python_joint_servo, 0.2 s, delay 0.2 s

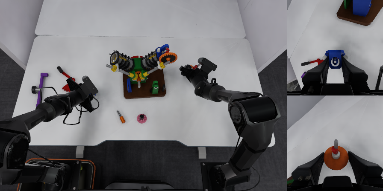R joints 14 115 -51 32 -21 8, 465 -239 54, 76 0 -65, -33 -86 -39, 71. L joints -7 93 -33 78 -1 -32, 339 244 75, 58 -11 -81, -70 -57 -42, 32. Camera -1 3 849, 39 -1 -92, 1 -100 2
right.servo_j([0.244, 1.999, -0.896, 0.551, -0.359, 0.132])
right.gripper.move(0.071)
left.servo_j([-0.126, 1.615, -0.578, 1.367, -0.023, -0.550])
left.gripper.move(0.032)

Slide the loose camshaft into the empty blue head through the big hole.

right.servo_j([0.187, 1.978, -0.990, 0.730, -0.128, 0.261])
right.gripper.move(0.030)
left.servo_j([-0.235, 1.659, -0.660, 1.187, 0.213, -0.111])
left.gripper.move(0.000)
